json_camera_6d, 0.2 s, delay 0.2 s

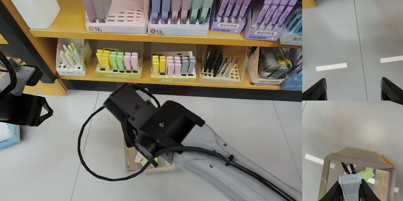R -28 73 503, -16 8 98, 95 -25 18, 21. L -293 26 458, 8 14 99, 98 15 -10, 59. Camera 678, 0 -53 -85
{"right": {"position": [-0.028, 0.073, 0.503], "rotation": [-0.256, -0.966, 0.035, 0.953, -0.246, 0.176], "gripper": 0.021}, "left": {"position": [-0.293, 0.026, 0.458], "rotation": [0.158, -0.979, 0.129, 0.985, 0.146, -0.096], "gripper": 0.059}}

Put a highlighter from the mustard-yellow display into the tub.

{"right": {"position": [-0.025, 0.092, 0.513], "rotation": [-0.270, -0.954, 0.127, 0.956, -0.251, 0.150], "gripper": 0.010}, "left": {"position": [-0.293, 0.026, 0.458], "rotation": [0.158, -0.979, 0.130, 0.985, 0.146, -0.097], "gripper": 0.060}}
